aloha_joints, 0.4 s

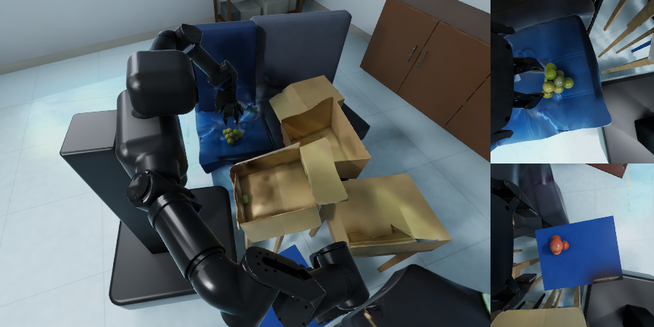R joints 61 -115 -26 -87 59 -56 10, 352 -483 215, 0 0 -100, -3 100 0, 105. L joints 81 110 27 -86 6 -12 -38, 325 465 100, -5 -11 -99, -94 34 1, 49. Camera 110 -566 1126, 17 57 -80, 96 -28 0
[1.413, 1.925, 0.471, -1.500, 0.104, -0.204, -0.668, 0.47, 1.065, -2.002, -0.461, -1.513, 1.032, -0.970, 0.181, 1.00]

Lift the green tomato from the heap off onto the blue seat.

[1.406, 1.811, 0.521, -1.611, 0.468, 0.170, -0.681, 0.48, 1.065, -2.002, -0.461, -1.513, 1.032, -0.970, 0.181, 1.00]
